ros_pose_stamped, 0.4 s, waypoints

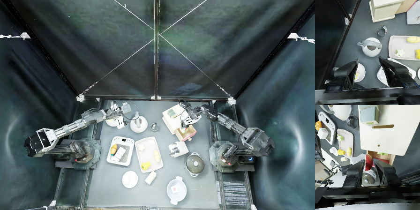R 158 -181 154, -16 42 -89, 50 -75 -44, 24. L 205 187 168, 27 -46 -84, -91 -41 -7, 61. Camera -219 -10 1237, 44 0 -90, 2 -100 1
right_pose: {position: {x: 0.1577, y: -0.1815, z: 0.1538}, orientation: {x: -0.934, y: -0.271, z: 0.021, w: 0.230}}
right_gripper: {position: 0.0238}
left_pose: {position: {x: 0.2047, y: 0.1871, z: 0.1684}, orientation: {x: 0.800, y: -0.531, z: 0.251, w: 0.124}}
left_gripper: {position: 0.0614}

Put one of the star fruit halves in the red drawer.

right_pose: {position: {x: 0.1465, y: -0.2034, z: 0.1078}, orientation: {x: -0.949, y: -0.264, z: 0.021, w: 0.170}}
right_gripper: {position: 0.0000}
left_pose: {position: {x: 0.2139, y: 0.2371, z: 0.1385}, orientation: {x: 0.783, y: -0.581, z: 0.188, w: 0.114}}
